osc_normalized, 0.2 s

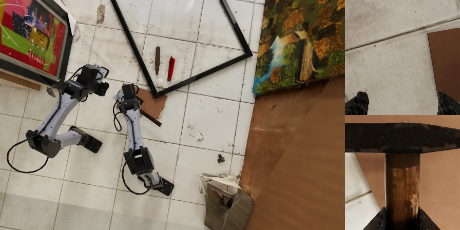R 295 79 68, 4 20 -98, 100 -9 2, 24. L 308 249 154, 33 2 -94, 6 -100 0, 58. Camera 259 -185 1302, 8 4 -100, 50 -87 0

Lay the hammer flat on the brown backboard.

[0.225, 0.064, -0.065, 0.009, -0.006, 0.047, 1.00, 0.000, 0.000, 0.000, 0.000, 0.000, 0.000, -0.25]
